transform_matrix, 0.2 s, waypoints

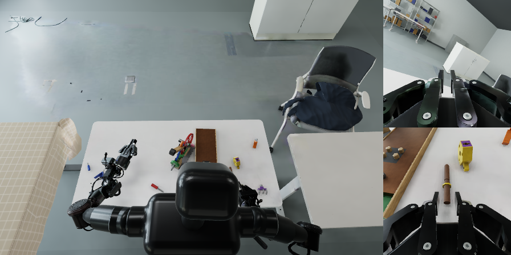R 271 -263 42, 83 14 -54, 17 -99 0, 29. L 469 334 171, 95 -31 0, -27 -83 50, 13. Camera -134 13 1267, 54 -1 -84, 1 -100 2
right matrix: 0.534 0.170 0.828 0.271 0.096 -0.985 0.140 -0.263 0.840 0.004 -0.543 0.042; gripper: 0.029
left matrix: 0.150 -0.266 0.952 0.469 0.475 -0.825 -0.305 0.334 0.867 0.498 0.003 0.171; gripper: 0.013

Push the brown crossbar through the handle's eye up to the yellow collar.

right matrix: 0.537 0.171 0.826 0.275 0.096 -0.985 0.142 -0.262 0.838 0.003 -0.546 0.037
